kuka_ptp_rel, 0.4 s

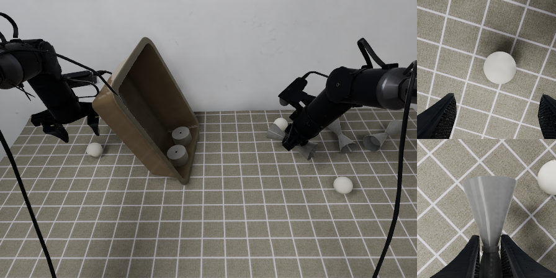R joints 11 117 -80 13 38 -44, 449 -171 71, 31 21 -93, 72 -69 8, 17. L joints 6 122 -101 -1 64 -10, 464 338 101, 14 4 -99, 26 -96 -1, 65. Camera 17 20 535, 69 1 -72, -1 -100 -3

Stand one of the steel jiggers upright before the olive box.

R: PTP_REL {A1 8.41, A2 4.17, A3 -7.30, A4 -21.42, A5 3.07, A6 -3.88}
R: GRIP(0.0)
L: GRIP(65.8)
